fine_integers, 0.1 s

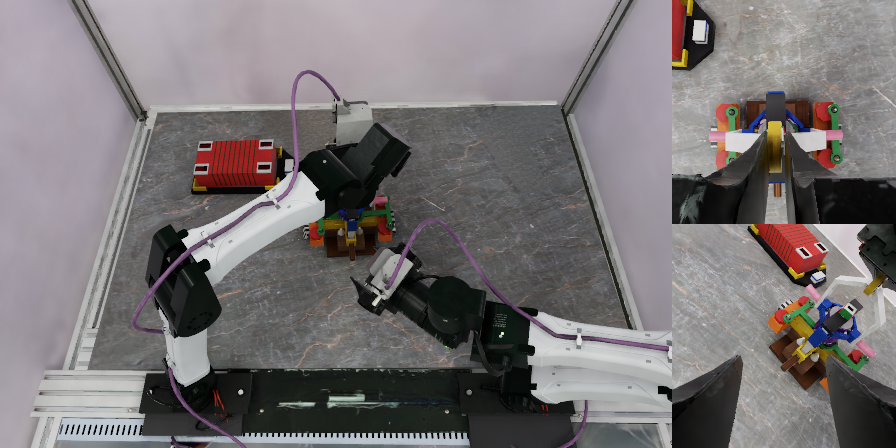R 164 -21 241, 67 73 -13, 73 -60 33, 60. L 361 2 237, 82 5 -57, 7 -100 1, 9. Camera -172 6 956, 50 3 -86, 1 -100 -3
16426,-2133,24063,-17870,-11885,-18269,6010,36105,247,23717,-27602,-1013,-14513,878

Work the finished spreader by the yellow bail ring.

16427,-2138,24035,-17882,-11883,-18262,6036,35868,580,23099,-27687,-759,-14103,0
